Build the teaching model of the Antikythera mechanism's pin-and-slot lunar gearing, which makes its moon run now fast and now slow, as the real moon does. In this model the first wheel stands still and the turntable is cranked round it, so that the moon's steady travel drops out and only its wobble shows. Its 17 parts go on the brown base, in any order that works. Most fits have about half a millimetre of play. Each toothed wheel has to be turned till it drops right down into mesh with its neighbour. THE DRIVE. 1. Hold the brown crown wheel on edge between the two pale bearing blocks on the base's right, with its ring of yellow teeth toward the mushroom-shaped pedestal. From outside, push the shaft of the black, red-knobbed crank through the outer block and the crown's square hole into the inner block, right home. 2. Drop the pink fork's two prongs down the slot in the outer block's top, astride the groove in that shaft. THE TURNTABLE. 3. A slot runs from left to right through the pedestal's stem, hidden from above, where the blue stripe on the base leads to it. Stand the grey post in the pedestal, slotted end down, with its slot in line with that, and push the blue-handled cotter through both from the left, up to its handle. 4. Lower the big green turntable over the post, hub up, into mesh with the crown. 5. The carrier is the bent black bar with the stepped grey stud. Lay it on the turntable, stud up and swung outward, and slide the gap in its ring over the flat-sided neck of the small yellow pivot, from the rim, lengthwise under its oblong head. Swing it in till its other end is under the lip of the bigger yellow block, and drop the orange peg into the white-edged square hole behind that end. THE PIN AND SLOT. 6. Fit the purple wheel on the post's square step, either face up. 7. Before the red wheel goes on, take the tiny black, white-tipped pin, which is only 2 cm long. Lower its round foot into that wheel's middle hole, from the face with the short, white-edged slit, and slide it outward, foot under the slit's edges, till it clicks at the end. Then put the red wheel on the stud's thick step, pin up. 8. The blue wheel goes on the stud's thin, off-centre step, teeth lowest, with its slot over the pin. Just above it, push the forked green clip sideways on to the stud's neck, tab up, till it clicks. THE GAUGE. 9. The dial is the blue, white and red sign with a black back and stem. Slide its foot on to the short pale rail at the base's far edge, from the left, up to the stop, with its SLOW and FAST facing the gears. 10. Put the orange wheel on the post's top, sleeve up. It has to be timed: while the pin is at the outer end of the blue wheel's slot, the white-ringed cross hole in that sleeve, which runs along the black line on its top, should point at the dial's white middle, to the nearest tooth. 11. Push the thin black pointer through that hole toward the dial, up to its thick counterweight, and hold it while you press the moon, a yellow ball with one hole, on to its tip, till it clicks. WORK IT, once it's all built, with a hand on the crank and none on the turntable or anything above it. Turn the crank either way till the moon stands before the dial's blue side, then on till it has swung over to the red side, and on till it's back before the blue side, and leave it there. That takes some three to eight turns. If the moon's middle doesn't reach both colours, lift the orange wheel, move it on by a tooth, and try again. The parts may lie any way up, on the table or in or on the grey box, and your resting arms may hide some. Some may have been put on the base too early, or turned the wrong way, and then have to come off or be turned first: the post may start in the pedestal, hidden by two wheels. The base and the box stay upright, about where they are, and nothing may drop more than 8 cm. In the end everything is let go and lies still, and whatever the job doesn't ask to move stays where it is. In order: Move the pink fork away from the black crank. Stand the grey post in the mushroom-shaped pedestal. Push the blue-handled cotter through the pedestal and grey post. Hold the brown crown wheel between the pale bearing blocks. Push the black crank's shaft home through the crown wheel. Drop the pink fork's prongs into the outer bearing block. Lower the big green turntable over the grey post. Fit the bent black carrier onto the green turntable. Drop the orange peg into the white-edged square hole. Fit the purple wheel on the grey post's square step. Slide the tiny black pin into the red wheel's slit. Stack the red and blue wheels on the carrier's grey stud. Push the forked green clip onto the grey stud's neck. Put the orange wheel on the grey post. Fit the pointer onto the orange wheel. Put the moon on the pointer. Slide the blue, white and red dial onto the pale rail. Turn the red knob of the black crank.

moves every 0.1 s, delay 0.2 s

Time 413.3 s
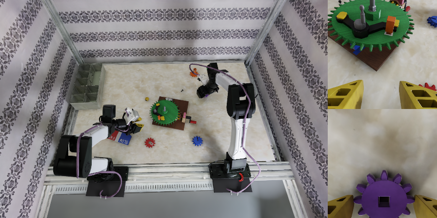C560 R561740412487596523587500550060 L469720352583547530539491408036

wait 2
R500494498
R500490496
R500482495498500500490
R500473495
R500467498
R500467498501500500490
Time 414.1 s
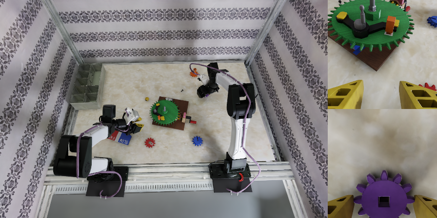C560 R561738412488597522587500550060 L469720352583547530539491408036

R500474496
R500479495
R500480495
R500480497
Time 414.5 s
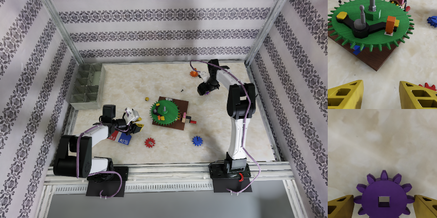C560 R561735413488597522587500550060 L469720352583547530539491408036

R500480498
R500480499
R499482499
R499487500
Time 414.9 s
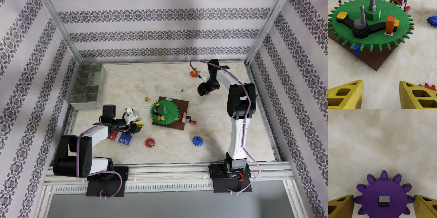C560 R561732412487597523587500550060 L469720352583547530539491408036

R499495500
hold
R500503499
R500503499
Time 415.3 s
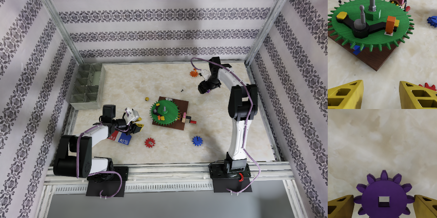C560 R561729412487596524587499549060 L469720352583547530539491408036

R500503500
R500503500
R500503499
R500503499
R499503499
R500503499
R500503499
R487496495497495500490
R474489491496491500490
R473486491496490500490
R458479487497486500490
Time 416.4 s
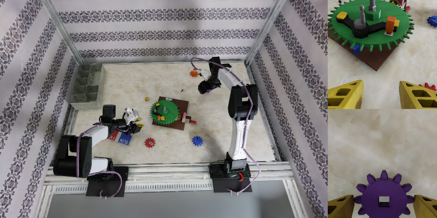C560 R560727412487597522586500551060 L469720352583547530539491408036

R449473483497483500490
R443466478498481501490
R440462475498479501490
R449468472498481501490
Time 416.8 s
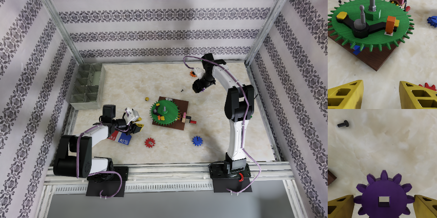C560 R546719409485597521577499563060 L469720352583547530539491408036

R456471471498483501490
R462476471498485501490
R474480479498489502490
R471478479500489503490
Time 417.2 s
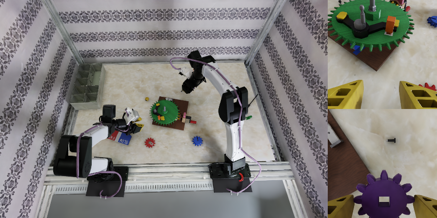C560 R531712401483597516565499576060 L469720352583547530539491408036

R469478476500488503490
R462476471501485503490
R467478477501487503490
R468480475501487504490
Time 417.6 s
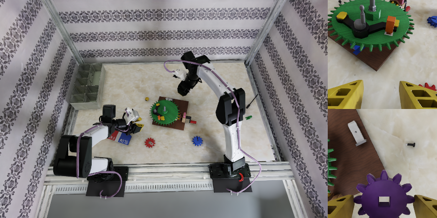C560 R523709395482598513556499583060 L469720352583547530539491408036

R469483474501487504490
R465485468501485503490
R471488473500488503490
R471492469499487503490
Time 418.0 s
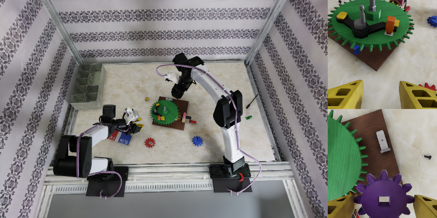C560 R514705389480597512545498589060 L469720352583547530539491408036

R473496468498487502490
R471497465499486502490
R476497470499488502490
R478497473499489503490
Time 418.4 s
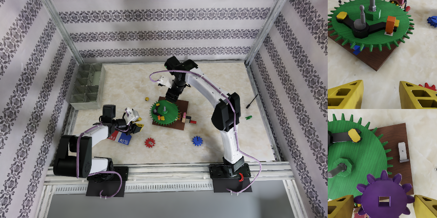C560 R505704380478597510532498595060 L469720352583547530539491408036

R482497478499491503490
R484499479499492503490
R483499479499492503490
R485498483500493503490
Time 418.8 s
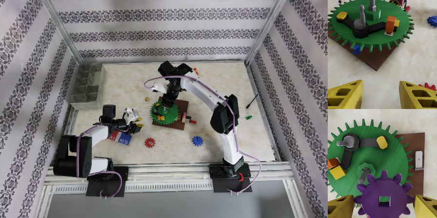C560 R501704375478597508526498597060 L469720352583547530539491408036

R489500489500495504490
R493502492500497504490
R494504494500498504490
R493504495500498504490
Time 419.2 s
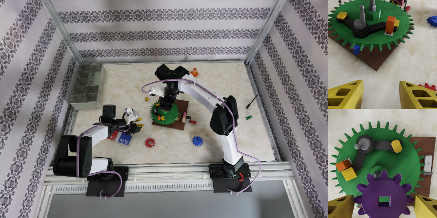C560 R499706371479598506522499598060 L469720352583547530539491408036

R492504495500498504490
R492504495500498504490
R492501495500498504490
R492498496500498504490
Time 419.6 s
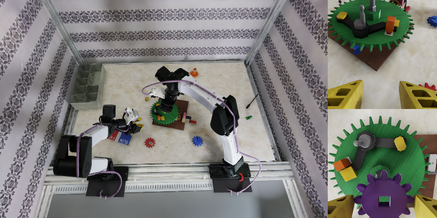C560 R500708370480598505522500598060 L469720352583547530539491408036

R491496496501498505490
R492496496501498505490
R492496496500498504490
R492496495500498504490
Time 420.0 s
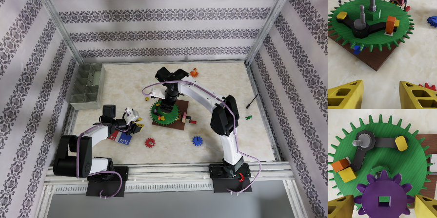C560 R500709371479598505522499598060 L469720352583547530539491408036

R493496496500498504490
R494497497500498503490
R497498498
hold
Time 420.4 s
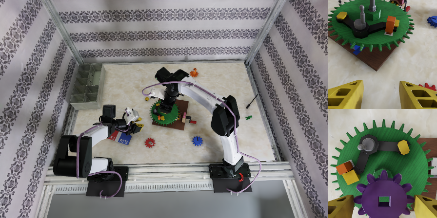C560 R498708369476597505520500598060 L469720352583547530539491408036

hold
hold
hold
R501502502500502500490
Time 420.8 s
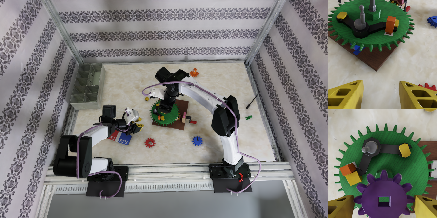C560 R498708369475597505520500598060 L469720352583547530539491408036

R501503503500504501490
R502506503500504501490
R503506503500504502490
R502504503501504502490
R502502503501504502490
R502503502500504501490
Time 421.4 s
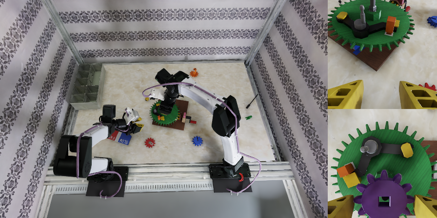C560 R498710369475597505520500598060 L469720352583547530539491408036

R503505503499504500490
R503504502499504500490
R503502502499504500490
R503502502499504500490
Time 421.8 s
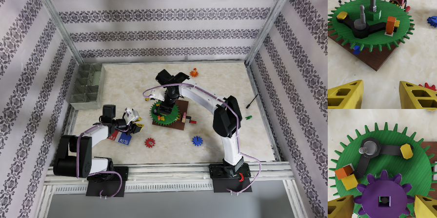C560 R498711369474596506520499598060 L469720352583547530539491408036

R503501502499503500490
R503501502499503500490
R503501502499503500490
R502501502
hold
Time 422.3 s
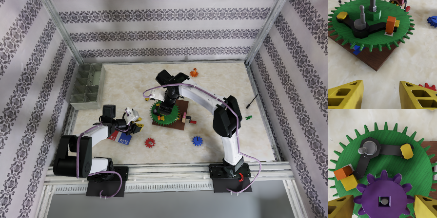C560 R498711369474596506521500598060 L469720352583547530539491408036

hold
R500504501500500500490
R500507501500498500490
R500510501
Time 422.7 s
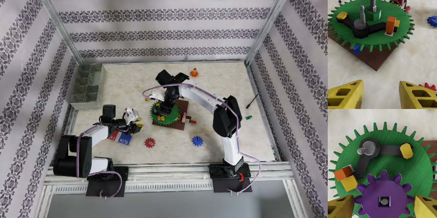C560 R498711369474596506522500597060 L469720352583547530539491408036

R500512501500497500490
R501512501499497500490
R501512500499497500490
R501510500499497500490
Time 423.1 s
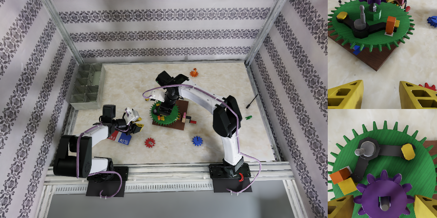C560 R498714369474596506522500597060 L469720352583547530539491408036

R501509500499497499490
R500507500
R500507500500499499490
R500508500
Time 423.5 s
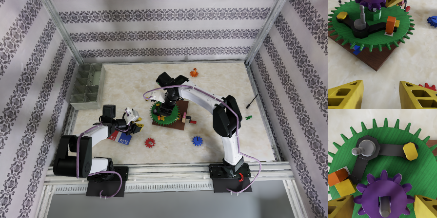C560 R498715369474596506522500598060 L469720352583547530539491408036

R501509500
R501507500499497499490
R501507500499495499490
R501507500499494499490
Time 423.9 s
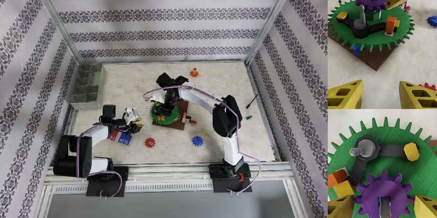C560 R498717369473596506522500598060 L469720352583547530539491408036

R501508500499496499490
R501509500
R501509500499499499490
R501510500
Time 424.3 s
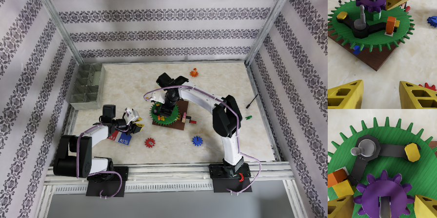C560 R498717369473596505520500598060 L469720352583547530539491408036

R501509500
R501507500
R501507500
R501507500
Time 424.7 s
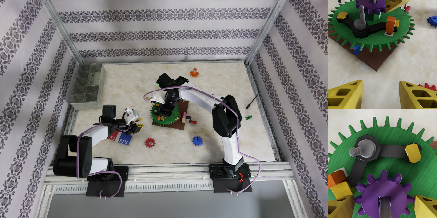C560 R498717369473596506520500598060 L469720352583547530539491408036

R501507500
R501506500
R501506500
R501506500
R501506500
R501506500
R501505499
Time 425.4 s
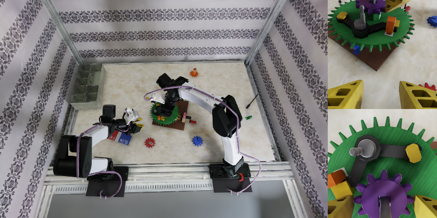C560 R498718369473596505519500598060 L469720352583547530539491408036

R500503499
hold
hold
R500501500500500499514
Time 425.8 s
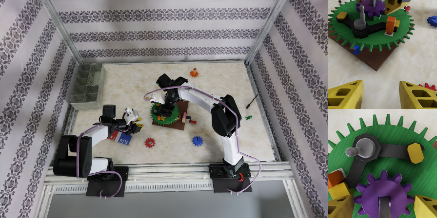C560 R498719369474596505519501598060 L469720352583547530539491408036

R500501500500500500507
hold
hold
R502492500500500500500
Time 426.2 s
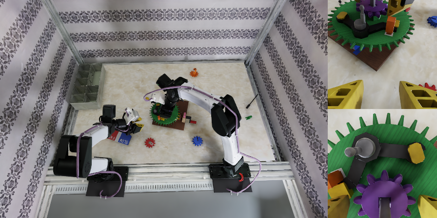C560 R498719369474597504519501598067 L469720352583547530539491408036

R505487498
R507479497
R508470498500500500500
R507464500
R505460502503500502500
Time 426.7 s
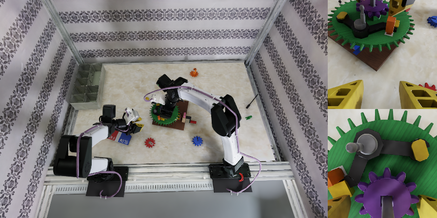C560 R499719368476597503519502598067 L469720352583547530539491408036

R504467501503500503500
R505474499502500502500
R504475500503500503500
R502475502503500503500
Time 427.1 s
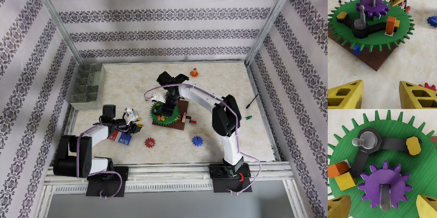C560 R500715369476597502519503598067 L469720352583547530539491408036

R501475502504500504500
R501475502504500504500
R501477502504500503500
R500481502503500503500
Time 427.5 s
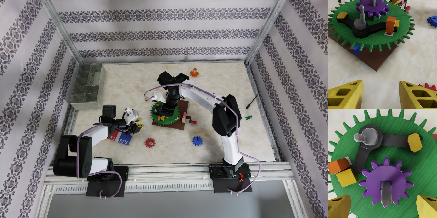C560 R501713369475597503519502598067 L469720352583547530539491408036

R499490501
hold
R501504499
R500504500
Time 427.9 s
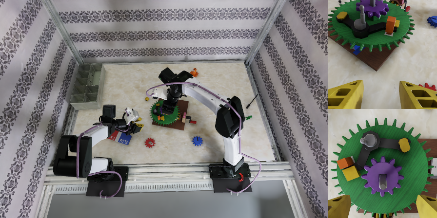C560 R500708369473596505519500598067 L469720352583547530539491408036

R500504500
R500504500
R500504500
R500504500
R500504500
R500504500
R500504500
R502492498500506503460 L494497514499496505480
R504480497501512508460 L488493527499493509480
R505480497502512508471 L489493526499493509490
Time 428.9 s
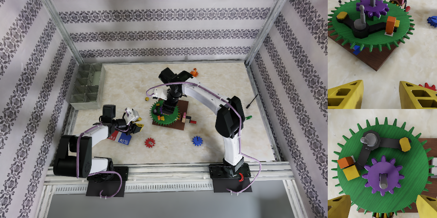C560 R500708369473596505519500598047 L469720352583548531539491408026

R500474495506513510491 L490491531498492509500
R494474494509513510495 L491493531496492509500
R491476490511514510500 L492488539495491510500
R490480494510512508500 L494490532496492508500
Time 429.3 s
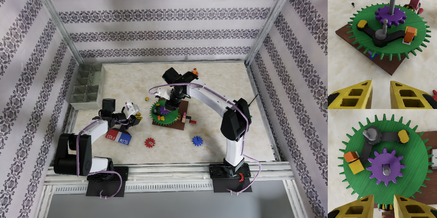C560 R504704366468594509530501595019 L467716362577553536545495411016

R486484489512512509500 L499492530495492507500
R485488487513514510500 L505496530493492507500
R485491481514515511500 L511493536493492507500
R484487490514513510500 L509494530495493506500
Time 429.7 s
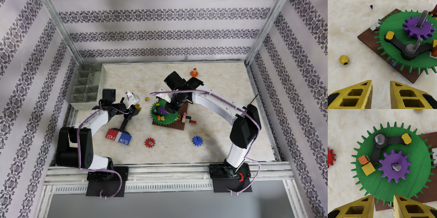C560 R502702359463591516538499592019 L466711373571558540551497414016

R484486493515514512500 L510495529495493506500
R484488493515515514500 L514497530494492506500
R485491485515515515500 L520495536494492506500
R485487491513513514500 L515497528495493505500
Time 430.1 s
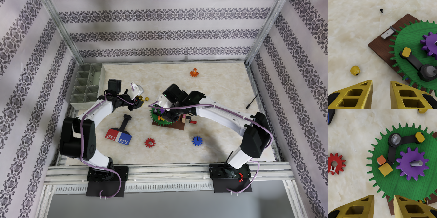C560 R500702351459587526546496589019 L470708383567562541554498416016

R483487494514513517500 L516498526496492505500
R483490494514514519500 L519501527495492505500
R483495486514514520500 L526500532495491505500
R483489493512513518500 L520500526496492504500
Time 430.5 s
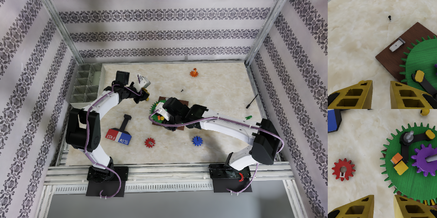C560 R498705343453581535552494585019 L477705392563565542558498418016

R481490495512513520500 L520502523497492504500
R480493494513514522500 L523503524497491504500
R481501485513513523500 L530504529497491504500
R483495490511511521500 L524504523498492503500
